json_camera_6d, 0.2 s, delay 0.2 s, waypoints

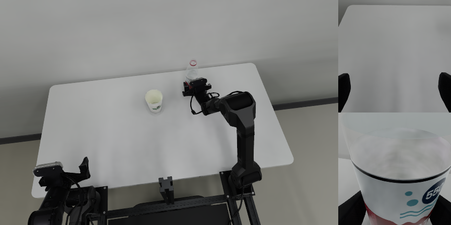R 116 -155 1059, -30 -62 73, 95 -29 13, 63. L -343 178 712, -12 -47 87, 99 -15 6, 94. Camera 940, -2 -46 -89
{"right": {"position": [0.116, -0.155, 1.059], "rotation": [-0.130, -0.728, -0.673, 0.946, -0.294, 0.135], "gripper": 0.063}, "left": {"position": [-0.343, 0.178, 0.712], "rotation": [-0.103, -0.871, -0.481, 0.987, -0.150, 0.060], "gripper": 0.094}}

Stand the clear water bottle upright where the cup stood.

{"right": {"position": [0.085, -0.098, 0.997], "rotation": [-0.175, -0.722, -0.670, 0.896, -0.398, 0.195], "gripper": 0.053}, "left": {"position": [-0.333, 0.171, 0.709], "rotation": [-0.061, -0.875, -0.480, 0.996, -0.082, 0.024], "gripper": 0.070}}
